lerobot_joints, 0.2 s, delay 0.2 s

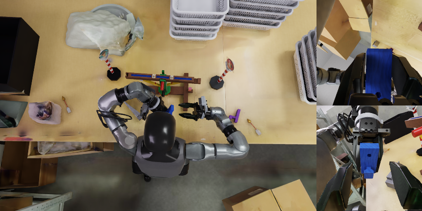R joints -21 -83 30 -22 93 -4 67, 183 -72 238, -1 99 13, 88 7 -47, 47. L joints -101 57 -57 -14 64 -76 16, 162 -11 213, -31 -63 -71, 88 8 -47, 30. Camera -48 9 1340, 21 2 -98, 10 -100 0
{"right_j1.pos": -20.8, "right_j2.pos": -83.1, "right_j3.pos": 30.2, "right_j4.pos": -21.5, "right_j5.pos": 92.8, "right_j6.pos": -4.2, "right_j7.pos": 67.3, "right_grip.pos": 58, "left_j1.pos": -101.3, "left_j2.pos": 56.9, "left_j3.pos": -57.5, "left_j4.pos": -13.7, "left_j5.pos": 63.8, "left_j6.pos": -76.5, "left_j7.pos": 15.7, "left_grip.pos": 36}

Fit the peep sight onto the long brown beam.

{"right_j1.pos": -24.3, "right_j2.pos": -80.6, "right_j3.pos": 31.4, "right_j4.pos": -27.6, "right_j5.pos": 92.4, "right_j6.pos": -1.8, "right_j7.pos": 58.1, "right_grip.pos": 59, "left_j1.pos": -101.3, "left_j2.pos": 56.9, "left_j3.pos": -57.5, "left_j4.pos": -13.7, "left_j5.pos": 63.8, "left_j6.pos": -76.5, "left_j7.pos": 15.7, "left_grip.pos": 0}
